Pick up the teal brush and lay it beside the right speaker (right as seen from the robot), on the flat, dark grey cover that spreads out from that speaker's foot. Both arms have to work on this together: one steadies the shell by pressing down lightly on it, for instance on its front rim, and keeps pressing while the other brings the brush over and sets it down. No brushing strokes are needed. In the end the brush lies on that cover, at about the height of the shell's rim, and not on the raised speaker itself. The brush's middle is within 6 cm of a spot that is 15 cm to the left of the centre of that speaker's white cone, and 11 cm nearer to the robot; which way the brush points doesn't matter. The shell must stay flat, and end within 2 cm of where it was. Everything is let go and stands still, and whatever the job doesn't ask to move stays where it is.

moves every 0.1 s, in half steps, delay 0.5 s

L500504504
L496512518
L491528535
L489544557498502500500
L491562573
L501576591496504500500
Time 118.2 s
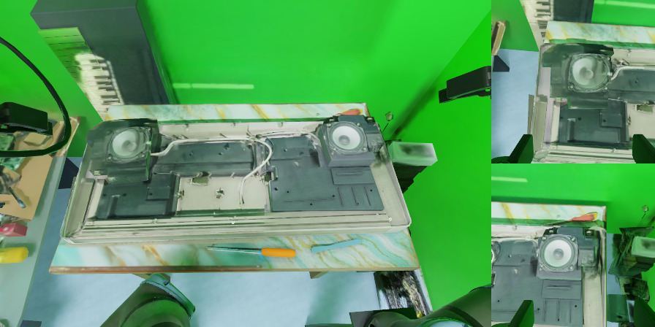C558 R594581335497586550600500506088 L407587323497589546600499508088

L512594602
L528608609496504500500
L546622611
L566632609498504500500
L585642601
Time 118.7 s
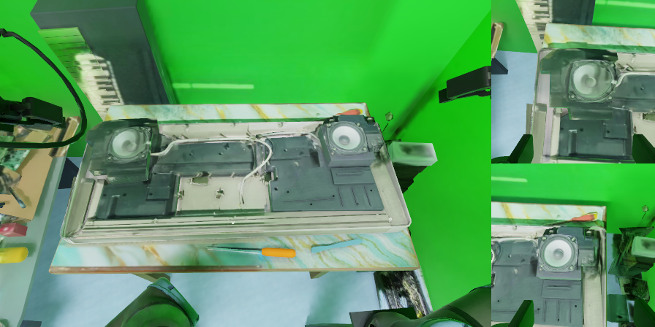C558 R594581335497586550600500506088 L405597336497589545600499507088

L600646590500504502500
L614648573
L621644556502504502500
L623638536
L620628522502504500500
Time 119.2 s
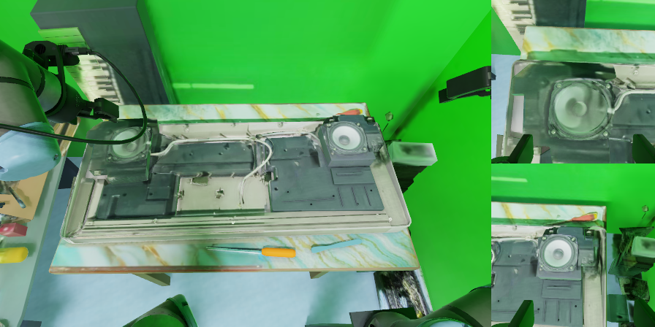C558 R594581335497586550600500506088 L419628363499590544600499504088

L612616509
L599600497502502498500
L581580492504502498500
L559560490
L537536491
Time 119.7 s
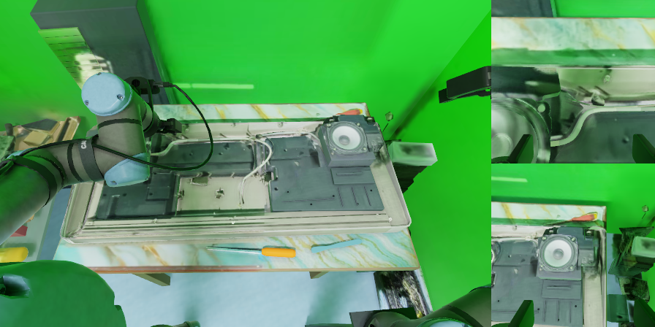C558 R594581335497586550600500506088 L446658373499589545600500502088

L515516495
L504504498
hold
hold
hold
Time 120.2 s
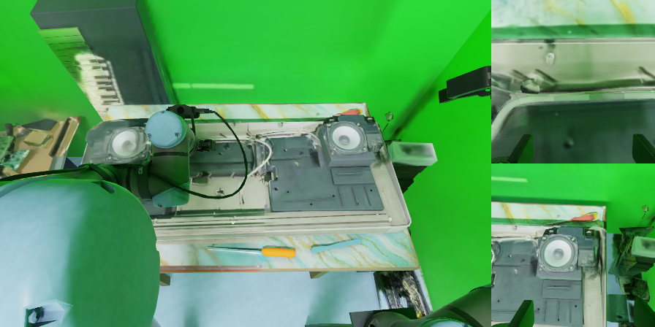C558 R594581335497586550600500506088 L460673372500588547600500501088

R500500500500500500460 L500504500
R500500500500500500460 L500506500
R500500500500500500460 L500506500
R500500500500500500460 L500506500
R500500500500500500475 L500504500
R500500500500500500481 L500506500
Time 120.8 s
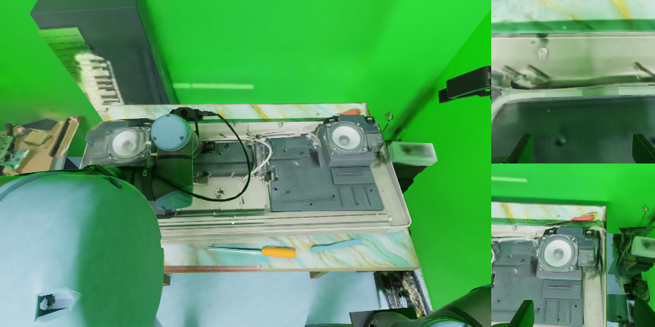C558 R594581335497586550600500506078 L461674372500588547600500501088

R500500500500500500494 L500504500
L500506500
L500504500
L500506498
L500504498
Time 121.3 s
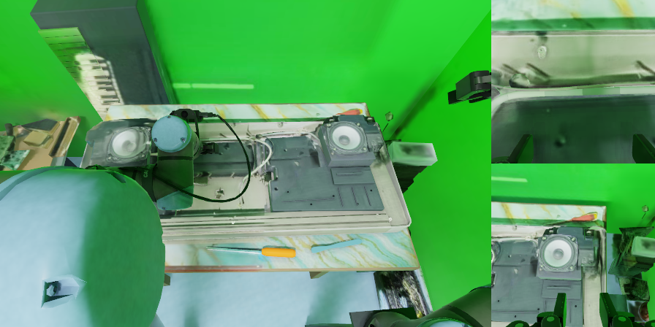C558 R594581335497586550600500506028 L461675372500588547600500501088

L500506500
L500504500
L500506500
L500500500
hold
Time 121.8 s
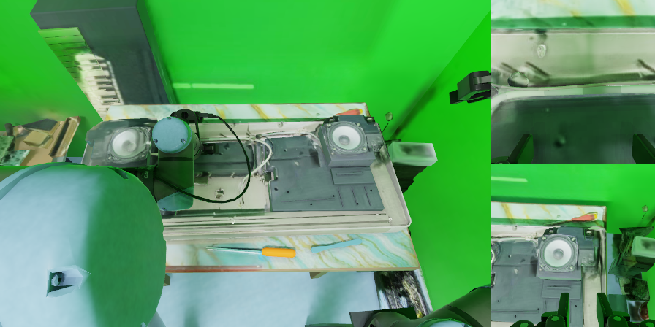C558 R594581335497586550600500506028 L461676371500588547600500501088

L500498498
L500496500
hold
L500498502
L500500502
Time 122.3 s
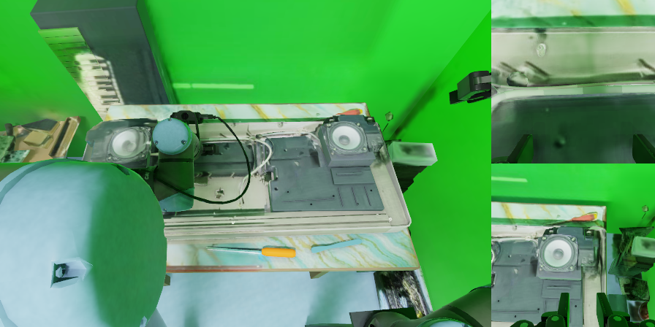C558 R594581335497586550600500506028 L461676372500588547600500501088

L500502502
hold
hold
hold
hold
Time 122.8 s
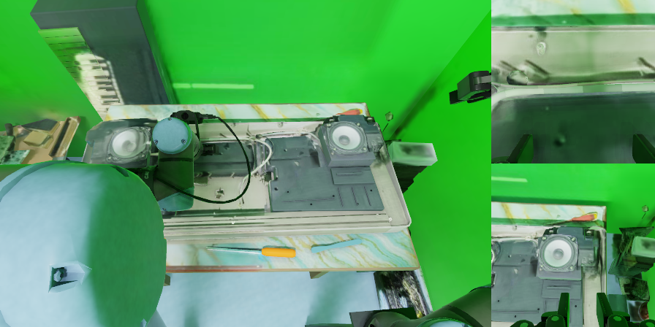C558 R594581335497586550600500506028 L461676372500588547600500501088

hold
R494508499498496498500
R478530496495484493500
R457562488491466489500
R436594478486450483500
R419618466482434478500
R410638453480422474500
R410654437478412474500
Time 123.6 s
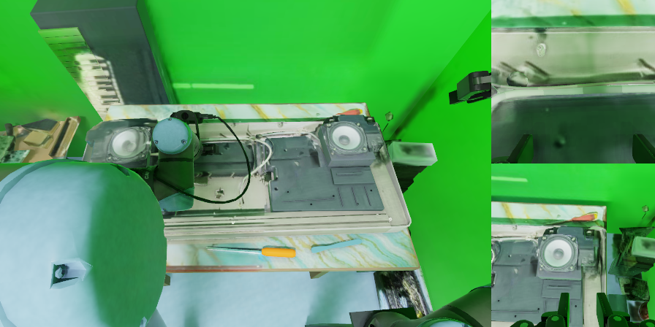C558 R593582335497587549600499509028 L461676372500588547600500501088

R415660424478408474500
R424662412478404474500
R439658406478404474500
R453648403478406476500
R469634405480414478500
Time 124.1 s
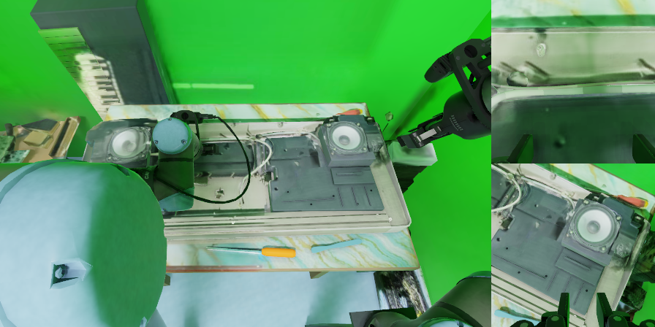C558 R574613325490595531576487564028 L461676372500588547600500501088

R484618412482422482500
R495598427485436487500
R499572446487450491500
R501544466492470495500
R502518484496486498500
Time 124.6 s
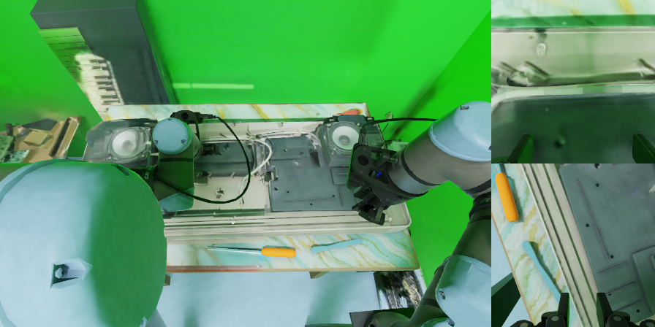C558 R562644306494599510518492598028 L461676372500588547600500501088

R500506496
hold
hold
hold
hold
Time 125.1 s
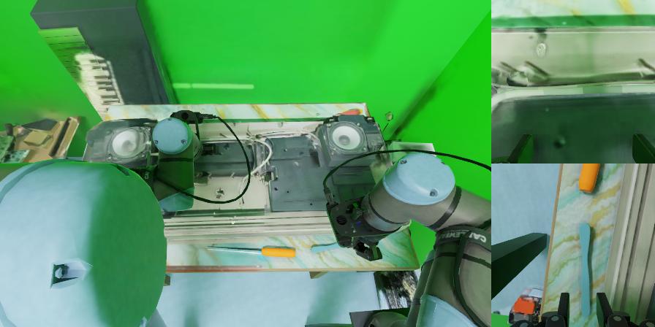C558 R562659294500600500483500598028 L461676372500588547600500501088

R496508502
R485532507
R477564510
R475588510
R481592506
R490582503
R496556500
R498526498
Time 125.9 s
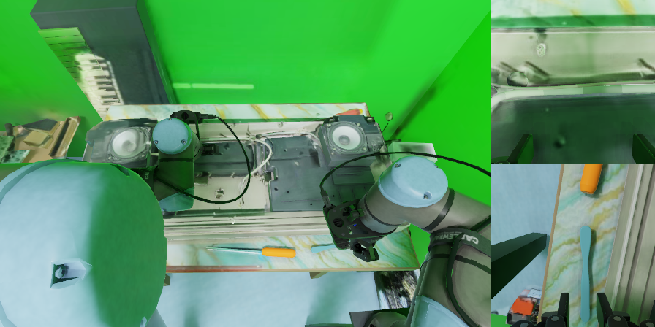C558 R560664296500600500482500598028 L461676372500588547600500501088

R500506498
hold
hold
hold
R500502500
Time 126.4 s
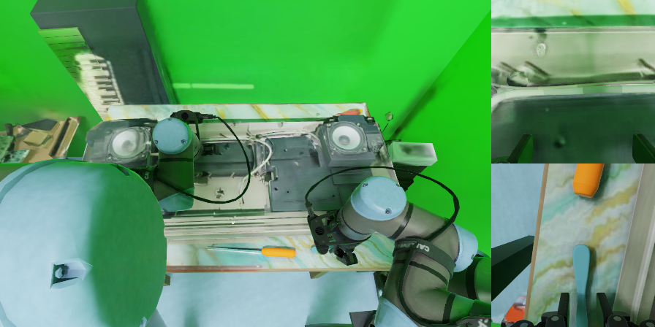C558 R557680296500600500482500598028 L461676372500588547600500501088

R500504498
R500506498
R500506498
R500506500
R500506500
R500506500
R500504500
R500504500
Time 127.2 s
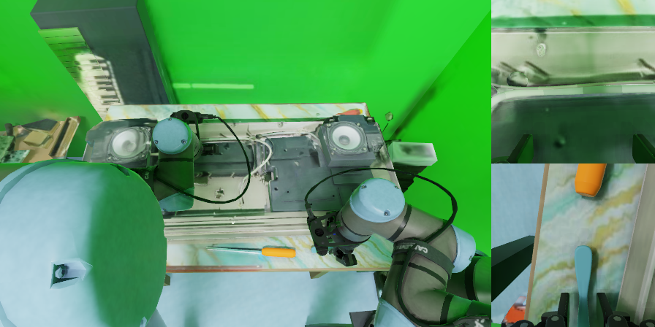C558 R557681296500600500482500598028 L461676372500588547600500501088

R500504500
R500506500
R498506500
R498506502
R500504500
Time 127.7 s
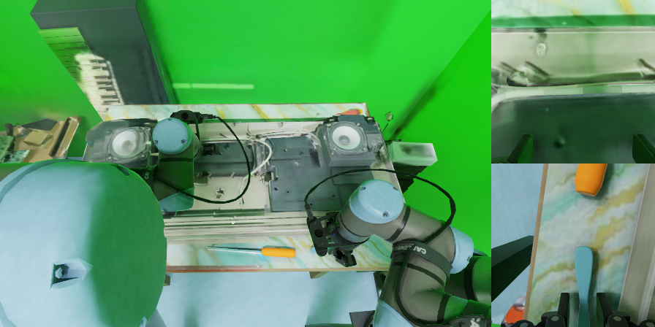C558 R557682296500600500482500598028 L461676372500588547600500501088

R500504500
R500504500
R498504502
hold
hold
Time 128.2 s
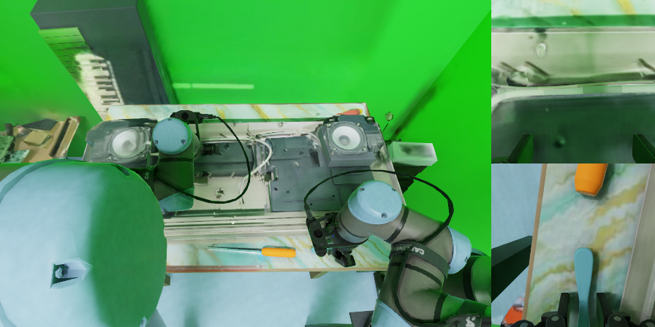C558 R557683296500600500482500598028 L461676372500588547600500501088

hold
R500500500500500500473
R500500500500500500473
R500500500500500500473
R500500500500500500487
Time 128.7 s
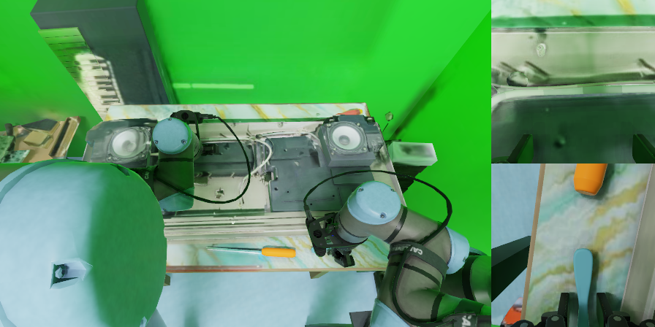C558 R557684296500600500482500598028 L461676372500588547600500501088

R500500500500500500487
R500500500500500500487
R500488498
R500476496
R499438494
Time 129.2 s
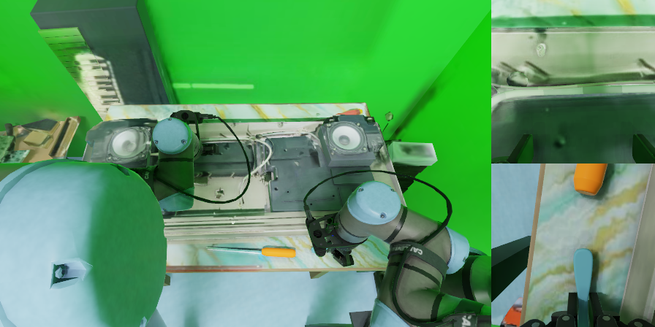C558 R557684296500600500482500598014 L461676372500588547600500501088

R499412494
R498404496
R498420498
R498456500
R498480500
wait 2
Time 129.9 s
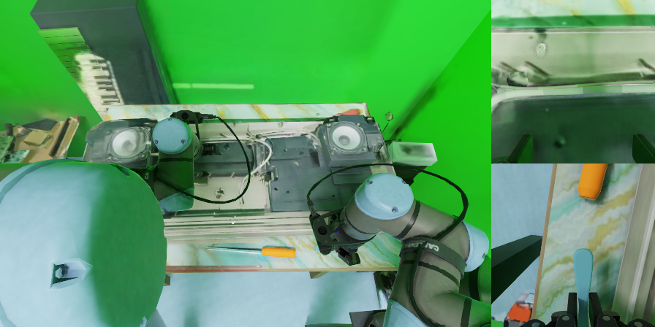C558 R558670295500600500482500598014 L461676372500588547600500501088

R493496507
R479490530
R456482562
R439482597
R428492626
R428510648
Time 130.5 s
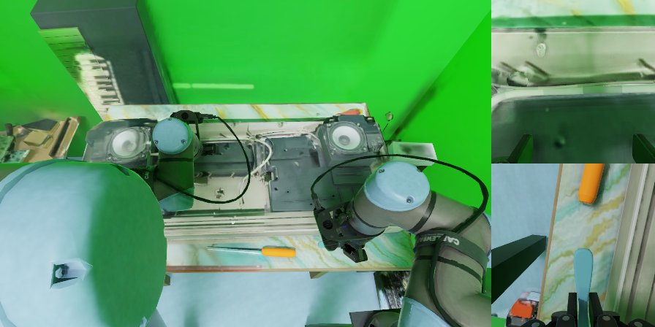C558 R557664296500600500482500598014 L461676372500588547600500501088

R437530655
R452542646
R468546620
R482534579
R492518537
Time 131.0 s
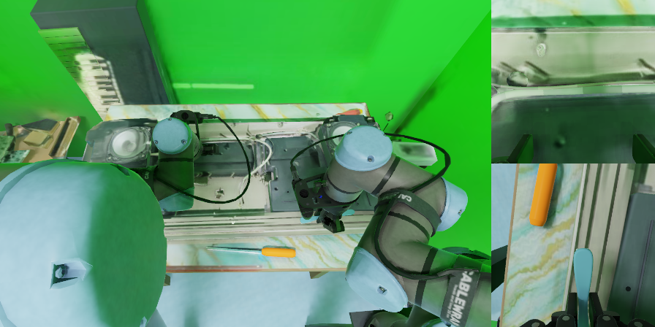C558 R543663321500600500482500598014 L461676372500588547600500501088

R499504512
hold
hold
hold
hold
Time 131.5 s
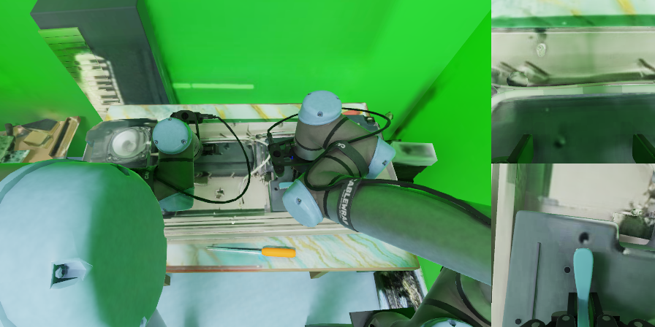C558 R537671340500600500482500598014 L461676372500588547600500501088

R500500500
R500502500
R500504500
R500506500
R500506498
R500506498
R500506498
R500506498
R500506498
R500504498
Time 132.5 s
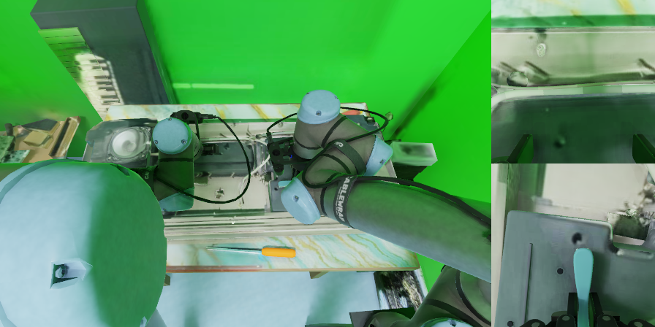C558 R537671341500600500482500598014 L461676372500588547600500501088

hold
hold
R500500498500500500532
R500500498500500500532
R500500500500500500532
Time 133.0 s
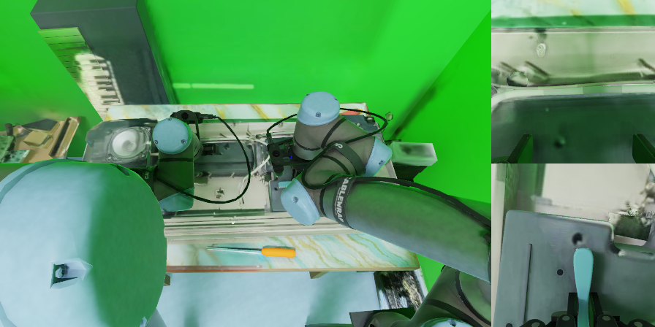C558 R537672341500600500482500598014 L461676372500588547600500501088

R500498500500500500520
R500486500500500500507
R500474500
R500436502 L500478500
R500410502 L500452500
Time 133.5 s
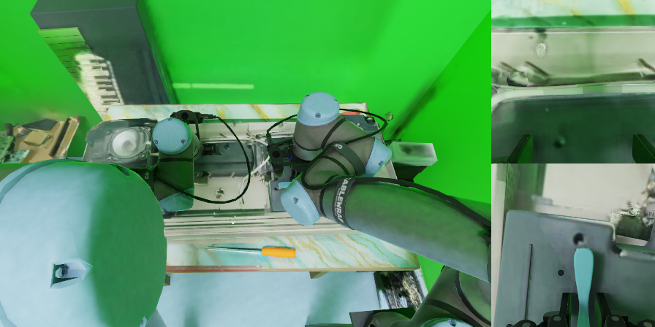C558 R537672341500600500482500598038 L461676372500588547600500501088

R500382502 L496406500
R500380500 L490380501
R500394500 L488376501
R500416500 L488390501
R500454500 L492436499
